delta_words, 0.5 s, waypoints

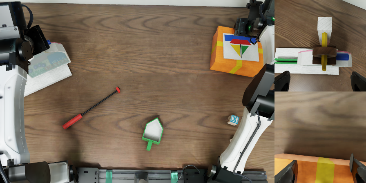R 446 791 552, 5 83 56, 100 -1 -8, 60. L -319 595 356, -34 76 55, 88 5 48, 71. Camera 892, 2 95 33, 100 -2 0

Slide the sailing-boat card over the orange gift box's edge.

R left 3 down 20 near 6 cw 1 open 1 L right 149 down 10 near 10 tipaway 5 cw 30 tipleft 21 close 8
